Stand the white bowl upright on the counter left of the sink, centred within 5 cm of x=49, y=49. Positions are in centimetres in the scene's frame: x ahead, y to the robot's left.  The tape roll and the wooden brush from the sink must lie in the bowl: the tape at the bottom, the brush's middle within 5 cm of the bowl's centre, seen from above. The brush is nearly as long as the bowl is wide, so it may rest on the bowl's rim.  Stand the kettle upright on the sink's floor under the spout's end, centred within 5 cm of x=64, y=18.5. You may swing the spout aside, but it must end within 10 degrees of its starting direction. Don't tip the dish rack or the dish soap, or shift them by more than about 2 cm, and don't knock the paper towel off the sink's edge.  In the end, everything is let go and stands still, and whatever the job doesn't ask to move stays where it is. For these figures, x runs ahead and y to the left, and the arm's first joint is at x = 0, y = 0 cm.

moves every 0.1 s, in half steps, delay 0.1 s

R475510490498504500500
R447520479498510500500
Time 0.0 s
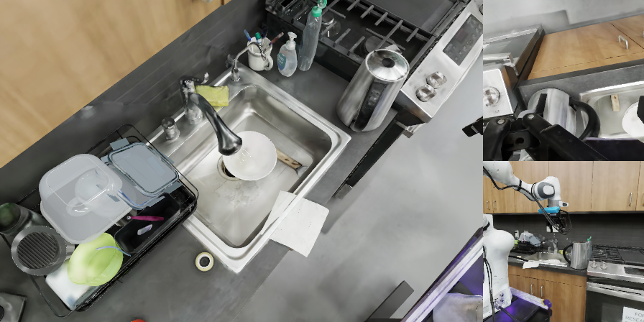C563 R624636341489598514419499441089e668568218

R449520481498508500500
R433524476498510502500
R428528473498514502500
R418532469496516502500
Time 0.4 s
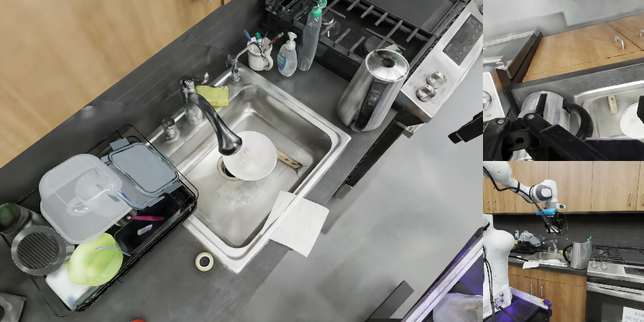C563 R615639338490599513417499444089e667568218

R432526474498514502500
R430526473498514502500
R426528473498516502500
R416532469496516502500
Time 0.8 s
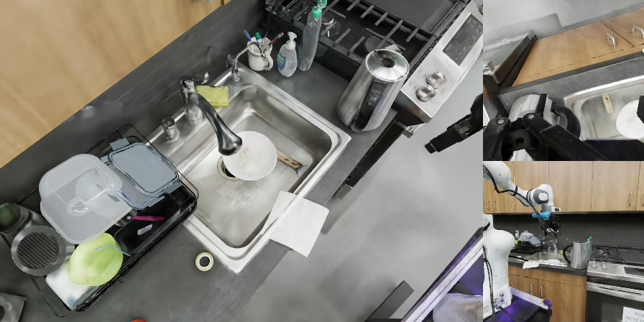C563 R605644334491599512413499450089e665567219

R430526473496514502500
R428528473496514502500
R426528473496516502500
R418532469496516502500
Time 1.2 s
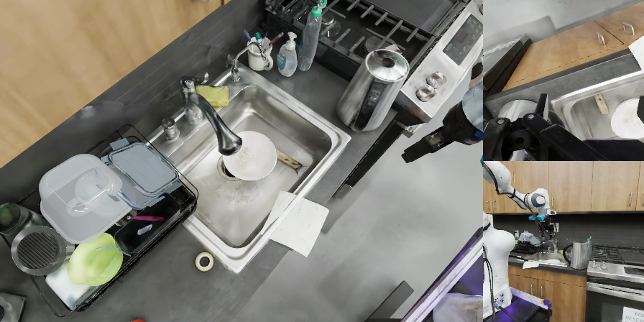C563 R594648329492599511411498455089e663565221

R430528473498514502500
R428528473496514502500
R426530473496516502500
R418532469496518502500
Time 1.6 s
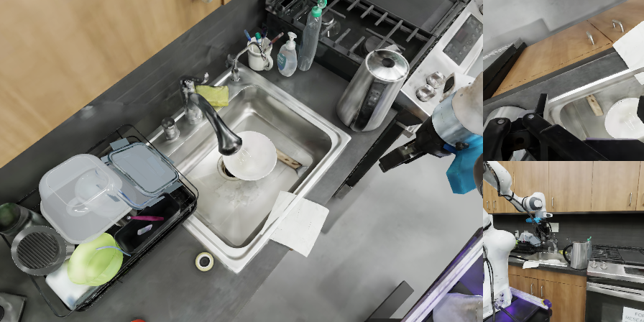C563 R584652325493599511408497461089e660564224

R429526475496514502500
R428528473496514502500
R424526473496516502500
R414528470496518502500
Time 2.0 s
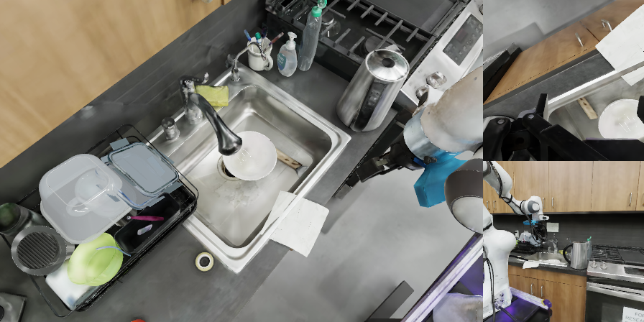C563 R575656321493599510406497466089e657562227

R425522477496514500500
R421522477494514500500
R417522477494516500500
R407526474494518502500
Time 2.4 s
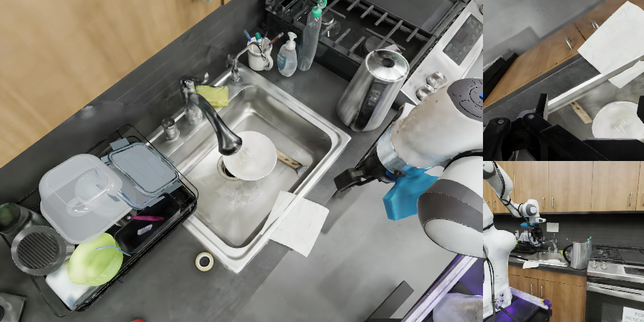C563 R565661316494599510404497472089e652560231

R419522479494514502500
R417524477494514502495
R415524475494516500495
R406526472494518500500
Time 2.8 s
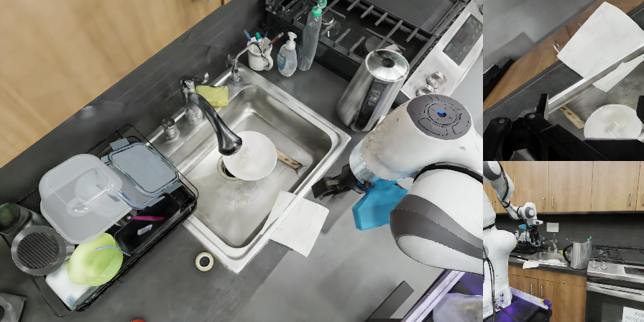C563 R553666312495599509402497480084e645559237

R419522477494514500500
R417524477494514500500
R415526479494516500500
R407528476496516500500
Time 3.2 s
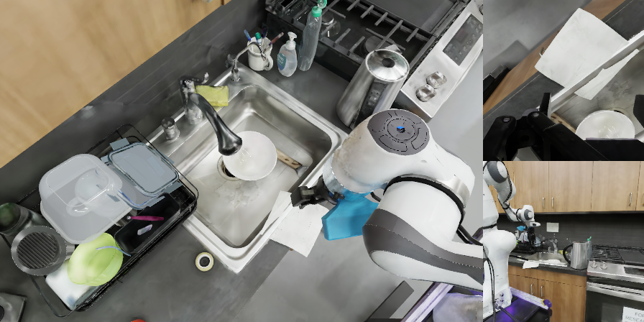C563 R542670307495600506401496487084e638559242

R423524481498514498500
R419526481498514498500
R417526479496514498500
R407528476496516498500
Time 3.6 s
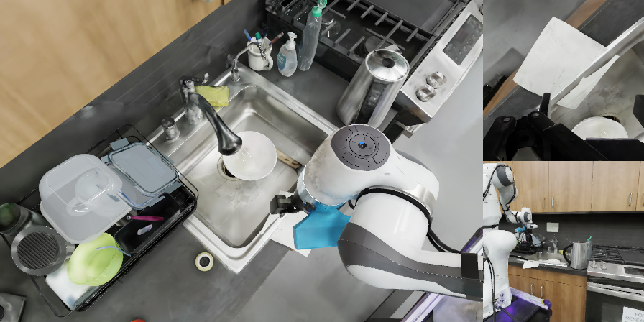C563 R532674303496600506400496493084e631559249

R421524481496514498500
R417526481496514498495
R413528480496514498495
R405532476498516498500
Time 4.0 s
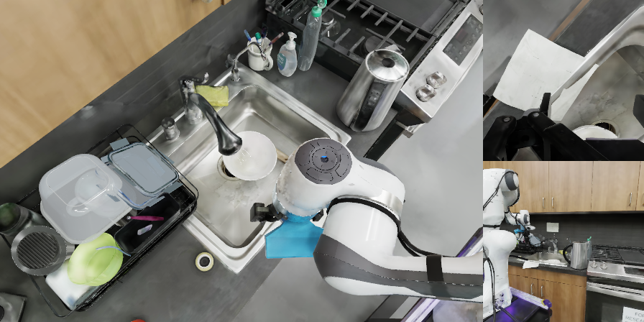C563 R522678299497600504400497500078e624561256

R421526479498514498500
R417528479496514498500
R415528479496514498500
R411530476496516498500
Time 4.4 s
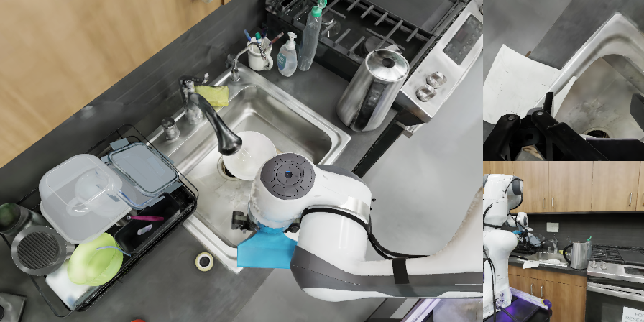C563 R512682295497600504400497505078e617564262

R406534472496516498500
R406536472496516496500
R419532479498514496500
R419532481498516494495
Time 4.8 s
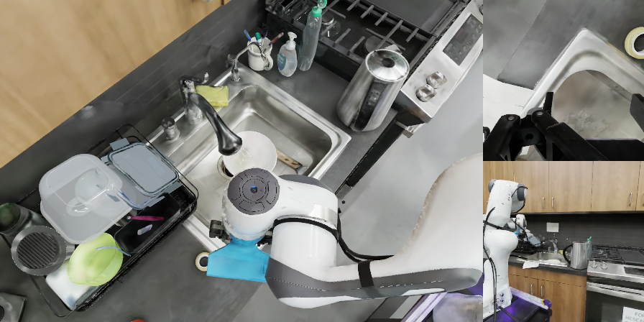C563 R499687289496600502401496512078e607569268

R419532483498516494495
R437524490498512494500
R439524490498512494500
R442522492500512494500
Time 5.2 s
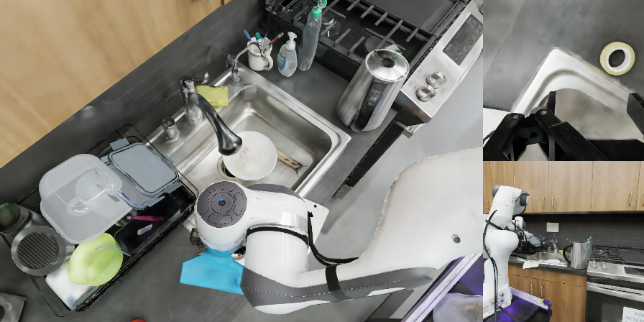C563 R490692286497600500402497518073e599575271

R450518495500510494500
R454518493500510494500
R460518495500508494500
R466516498502508494500
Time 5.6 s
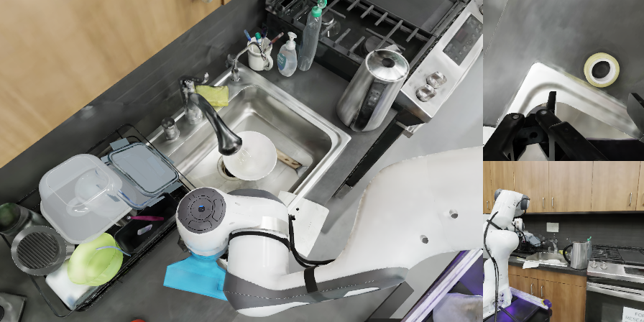C563 R483695284498600499403498522073e594579272

R472512500502506494500
R478510501502506494500
R480510503502504494500
R482510503502504494500
